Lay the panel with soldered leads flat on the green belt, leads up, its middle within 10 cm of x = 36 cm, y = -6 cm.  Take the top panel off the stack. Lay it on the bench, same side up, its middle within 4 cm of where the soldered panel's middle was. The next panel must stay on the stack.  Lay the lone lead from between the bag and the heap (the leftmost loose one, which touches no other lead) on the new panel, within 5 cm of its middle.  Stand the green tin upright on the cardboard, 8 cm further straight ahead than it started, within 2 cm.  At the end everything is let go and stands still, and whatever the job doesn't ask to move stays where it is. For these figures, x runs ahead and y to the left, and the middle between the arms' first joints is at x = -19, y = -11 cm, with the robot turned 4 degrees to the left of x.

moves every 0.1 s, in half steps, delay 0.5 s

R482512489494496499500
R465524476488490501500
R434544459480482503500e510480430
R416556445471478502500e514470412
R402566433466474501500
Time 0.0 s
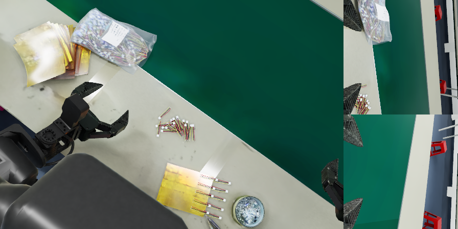C578 R611735274528558576594502465095e523695177 L468759320558554561571503429095e380675230

R398566434467472502500
R395568434467472502500
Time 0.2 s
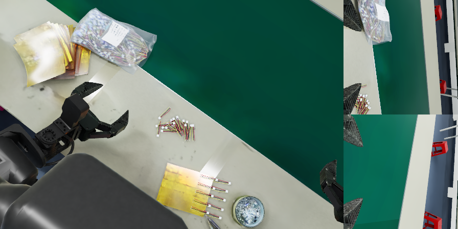C578 R607737273525561575595501468095e523694174 L468759320558554561571503429095e380675230

R397568432468472501500
R394566435468472504500
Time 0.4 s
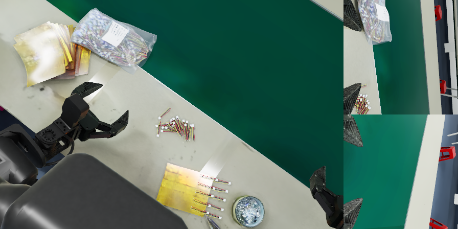C578 R599743268519568571597499475095e524692167 L468759320558554561571503429095e380675230

R395566434468474504500
R400560440470474503500
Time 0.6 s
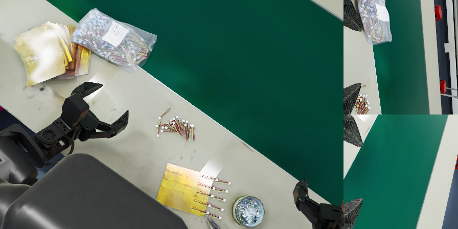C578 R589749261513576564599497484095e525689160 L468759320558554561571503429095e380675230

R402560439470474503500
R426544455478480501500
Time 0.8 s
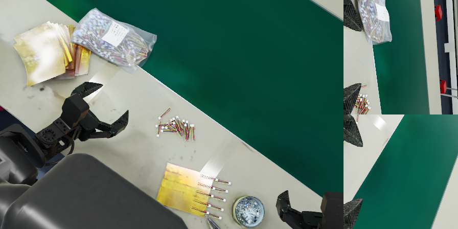C578 R582754256508581558600496491095e525687156 L468759320558554561571503429095e380675230

R447530470484486502500
R478514484493494500500
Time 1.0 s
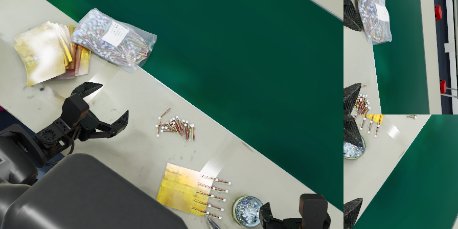C578 R569762248501588547600497503095e527684151 L468759320558554561571503429095e380675230

R493504498
hold
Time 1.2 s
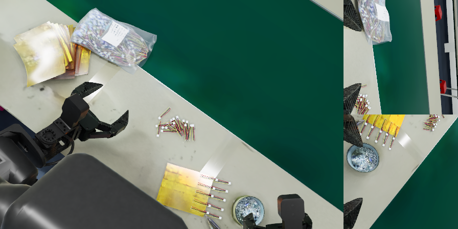C578 R560768242497593537599498512095e528682150 L468759320558554561571503429095e380675230

hold
hold
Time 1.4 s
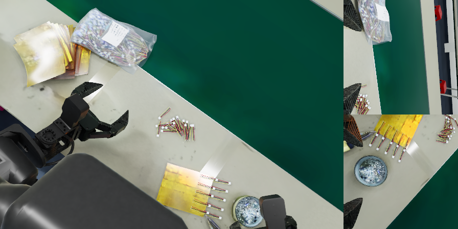C578 R554772239495595531599500517095e529681149 L468759320558554561571503429095e380675230

hold
R506522508
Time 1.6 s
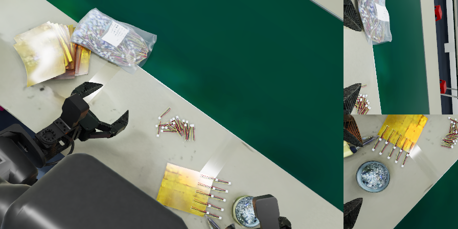C578 R553772239494595531598500518095e530681149 L468759320558554561571503429095e380675230

R509542516
R508558524
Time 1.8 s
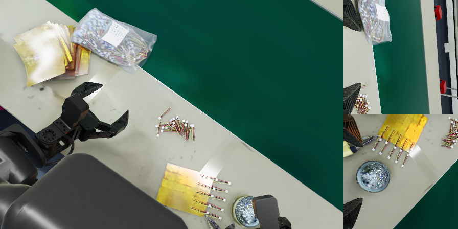C578 R553772238494595531598500518095e530681149 L468759320558554561571503429095e380675230

R506564528
R501556524
R498546521
R497524512
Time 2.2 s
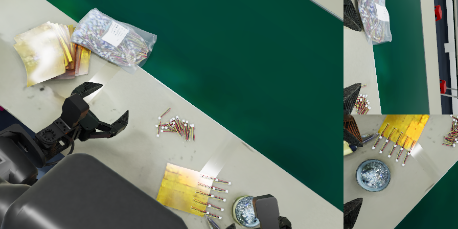C578 R554776239495595530598500518095e530683151 L468759320558554561571503429095e380675230

R498506507
R498498504
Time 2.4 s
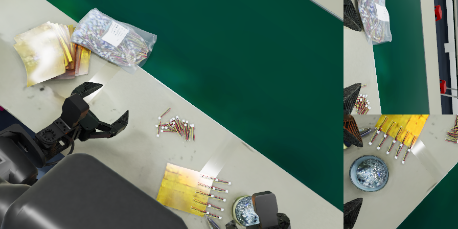C578 R555781241495595530598500518095e529684154 L468759320558554561571503429095e380675230

R498500504
hold
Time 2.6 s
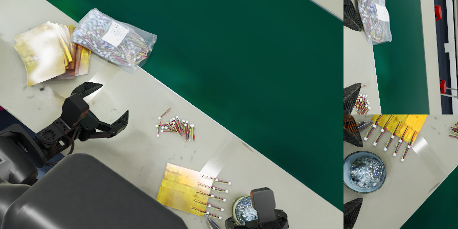C578 R555788243495595530598500518095e529686157 L468759320558554561571503429095e380675230

hold
hold
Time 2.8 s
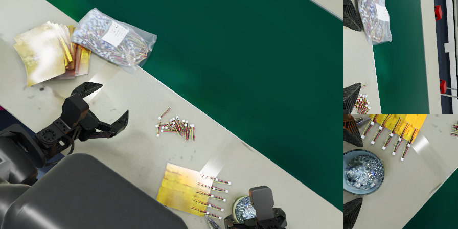C578 R555789244495595530598500518095e529687158 L468759320558554561571503429095e380675230

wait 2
R500500500498498501478
R500498500498498501478
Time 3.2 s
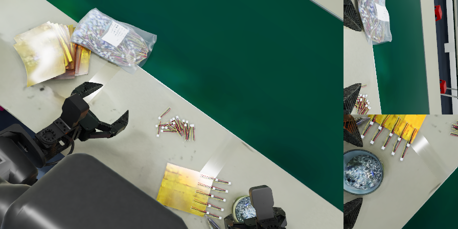C578 R555789244495595530598500518095e529687158 L468759320558554561571503429095e380675230

R502498499500500500481
R499498498500500500491
R501480502500500500493
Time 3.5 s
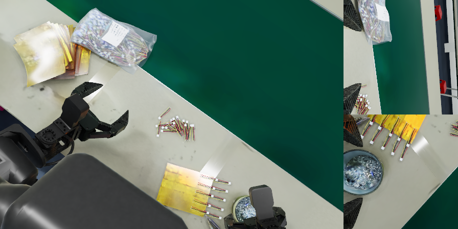C578 R555789244495595531598500518095e529687159 L468759320558554561571503429095e380675230

R506460505500500500492
R535464536502500499492
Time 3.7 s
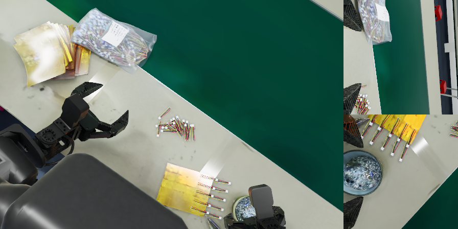C578 R555789244494595530598500519082e529687159 L468759320558554561571503429095e380675230

R561476564
R567488572
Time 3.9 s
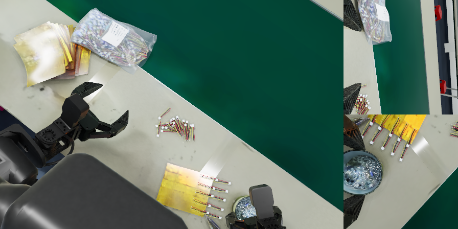C578 R555789244494595530598500519081e530687159 L468759320558554561571503429095e380675230

R555498564
R534510542
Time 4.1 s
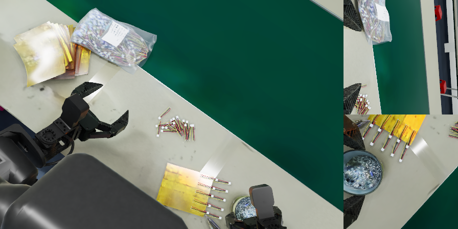C578 R555785245493595530598501518081e530687159 L468759320558554561571503429095e380675230

R520516530
R508526514
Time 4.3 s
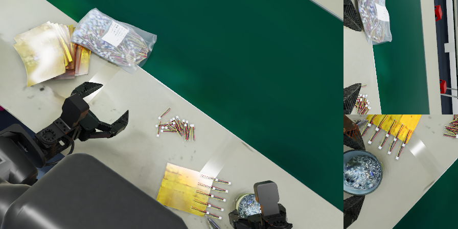C578 R559783249493595530598501518081e534688162 L468759320558554561571503429095e380675230

R503530508
R500518503
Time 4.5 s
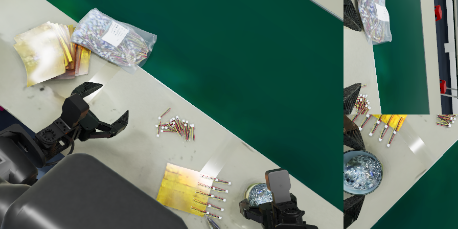C578 R566783255494595530598500518081e537689168 L468759320558554561571503429095e380675230

R498504501
hold
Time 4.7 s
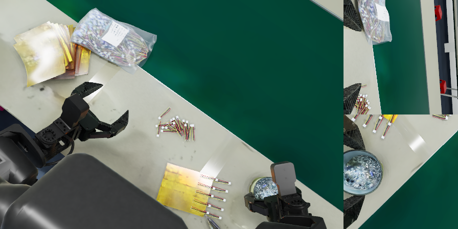C578 R567784258494595530598500518081e538690171 L468759320558554561571503429095e380675230

hold
R498500501500500500514
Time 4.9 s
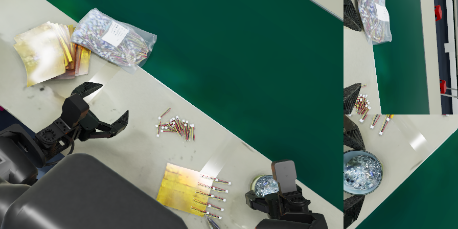C578 R568788259494595530598500518081e538690173 L468759320558554561571503429095e380675230

R498498501500500500514
R498498501500498500512
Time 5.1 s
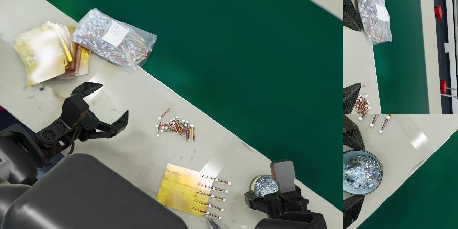C578 R568789259494595530598500518081e538690173 L468759320558554561571503429095e380675230

R500498500500498500506
R502480493
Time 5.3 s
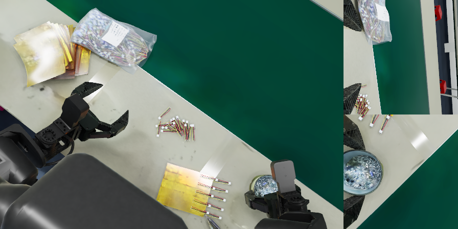C578 R568789259494595530598500518081e538690173 L468759320558554561571503429095e380675230

R505460486
R500444477500492500500
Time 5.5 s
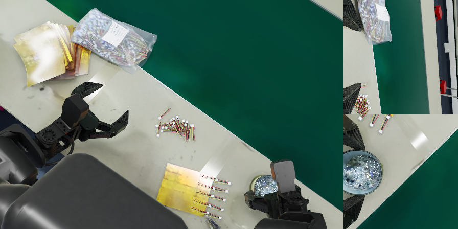C578 R568789259494595531598500518088e538690173 L468759320558554561571503429095e380675230

R494436469501484502500
R481460472505462504500
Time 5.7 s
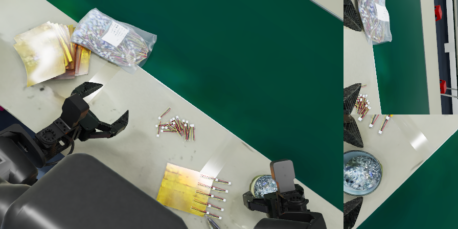C578 R568789259494595530598500519095e539690173 L468759320558554561571503429095e380675230

R468486474508444507500
R462502469506436508500
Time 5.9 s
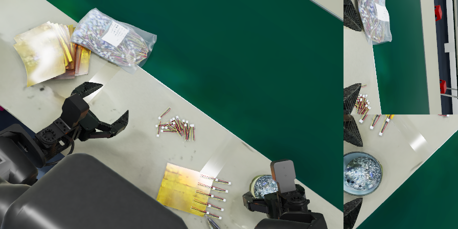C578 R568785259494595531598501519095e539689171 L468759320558554561571503429095e380675230

R463504468506436505500
R464504469508436507500
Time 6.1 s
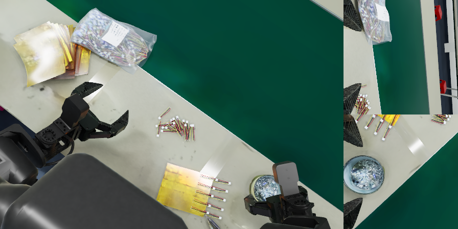C578 R567778256491595531597501524095e542687167 L468759320558554561571503429095e380675230

R464504472508438507500
R472504476506442505500
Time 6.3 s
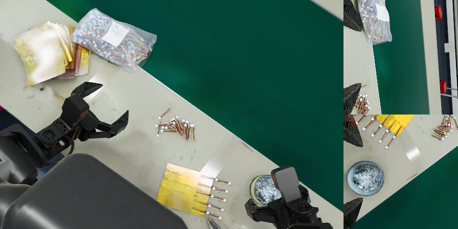C578 R564776256484593533592502539095e545684163 L468759320558554561571503429095e380675230

R471502482506444505500
R483500488505460504500
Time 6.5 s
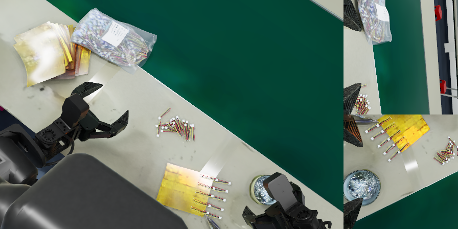C578 R559776254474592531580503559095e550680161 L468759320558554561571503429095e380675230

R491500492504474502500
R498502494500486500500
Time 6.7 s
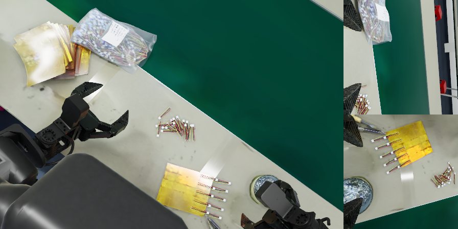C578 R552776250462589526560502580095e555677161 L468759320558554561571503429095e380675230

R503502498
hold
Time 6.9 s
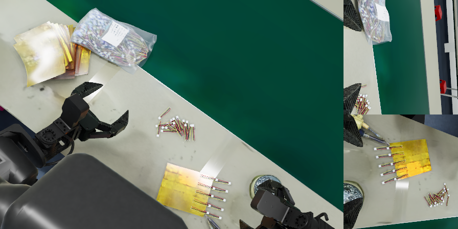C578 R548776248455587519541501591095e558676163 L468759320558554561571503429095e380675230

hold
hold
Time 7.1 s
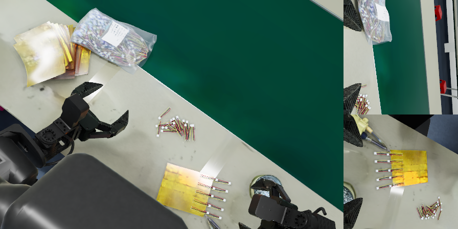C578 R547776248452586517532500595095e559676165 L468759320558554561571503429095e380675230

hold
hold
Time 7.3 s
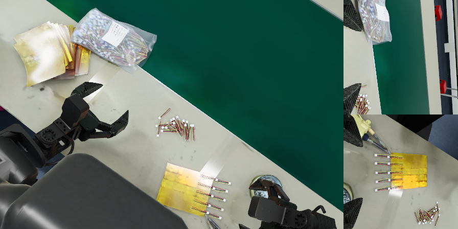C578 R547776248452587515530500595095e560676166 L468759320558554561571503429095e380675230

hold
R488514504500500500460
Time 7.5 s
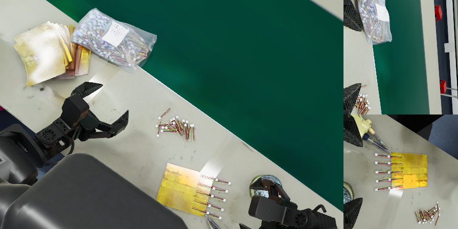C578 R547776247452587515530500595095e560676166 L468759320558554561571503429095e380675230

R473526508500500500460
R458536514501500502460
R455540516501500502460
R460538513500500500460
R467536512500500500468
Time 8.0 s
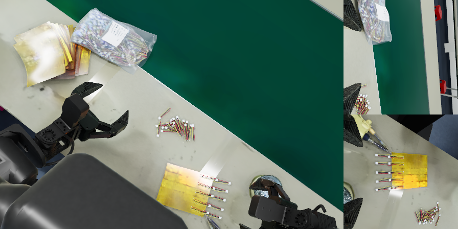C578 R547777247453587515530500595091e559677166 L468759320558554561571503429095e380675230

R482530509501500502480
R491522504501500502492
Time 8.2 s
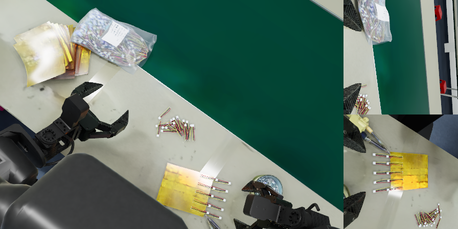C578 R544779248453587515530500595068e558678167 L468759320558554561571503429095e380675230

R501514502
R500508503
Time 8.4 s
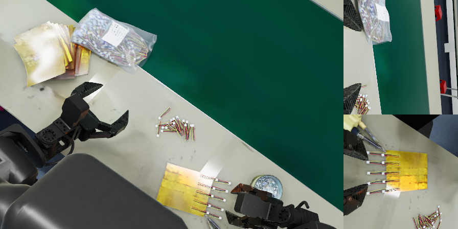C578 R539785250453587514530500595038e555681170 L468759320558554561571503429095e380675230

R500506503
R500506503
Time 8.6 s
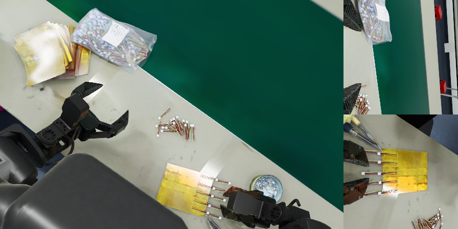C578 R536788250452587515530500595019e554682171 L468759320558554561571503429095e380675230

hold
hold
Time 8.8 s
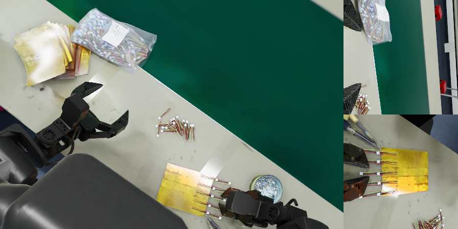C578 R536790250452587514530501595018e554683172 L468759320558554561571503429095e380675230

hold
hold
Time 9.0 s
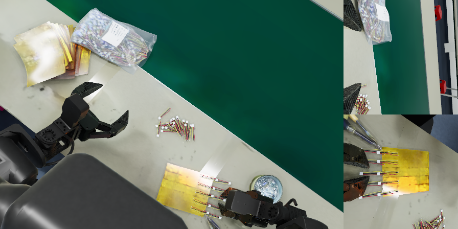C578 R537790250452587515530501595018e553683173 L468759320558554561571503429095e380675230

R500502500500502500482
R500502500500502500482
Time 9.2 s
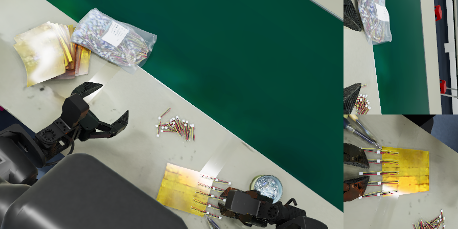C578 R536791251452587515530500595018e553683173 L468759320558554561571503429095e380675230

R499502496500500500489
R498504491
R497504492
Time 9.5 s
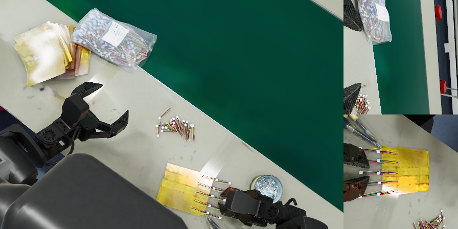C578 R536791251452587515530500595018e553683173 L468759320558554561571503429095e380675230

R497502492
R498502491
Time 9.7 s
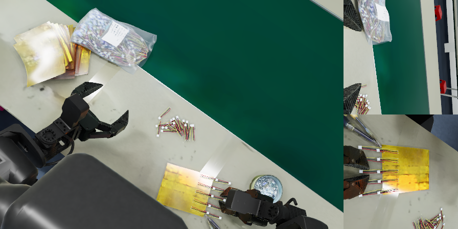C578 R537790252452587516531499595005e553683173 L468759320558554561571503429095e380675230

R498504491
R500504493
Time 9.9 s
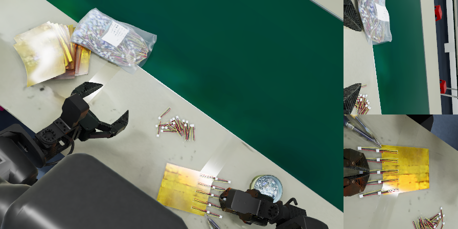C578 R537790252452586516531499595005e553683173 L468759320558554561571503429095e380675230

R500502493
R500502493
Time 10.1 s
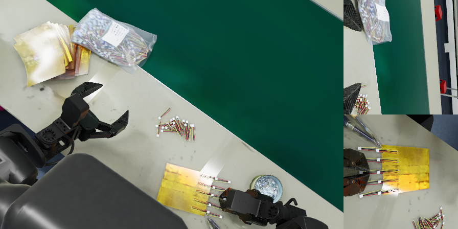C578 R537790252452586516531499595005e553683173 L468759320558554561571503429095e380675230

R500504493
R498502494
R498502494
R500502493
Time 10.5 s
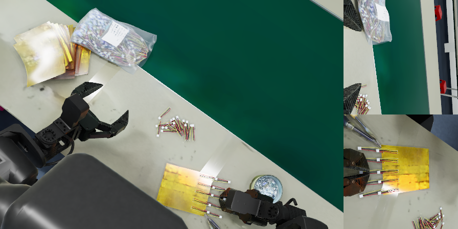C578 R537790252452586516531499595005e553683173 L468759320558554561571503429095e380675230

R498488504
R496472515
R503444538
R512426553
R532446589503522500496
R546470618504544499496
R544482629504548499496
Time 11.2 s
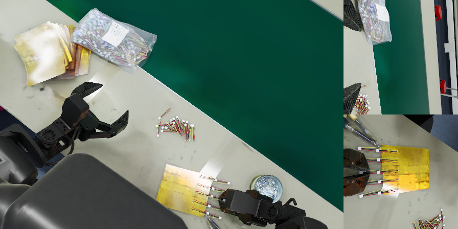C578 R536789252453587514530501595005e553683173 L468759320558554561571503429095e380675230

R542488629504544502496
R547490632504544502496
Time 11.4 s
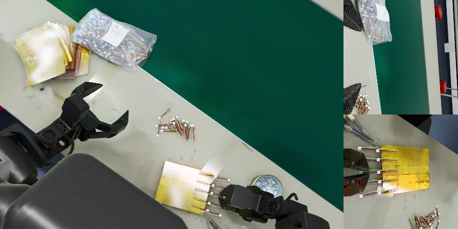C578 R536782255452587514530502595005e554683173 L468759320558554561571503429095e380675230

R551488634504546499496
R548486634504544499496
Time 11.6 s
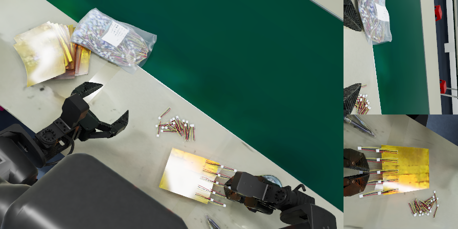C578 R542780266456587521545501589005e553685177 L468759320558554561571503429095e380675230

R545488634506544501496
R544496625506542501496
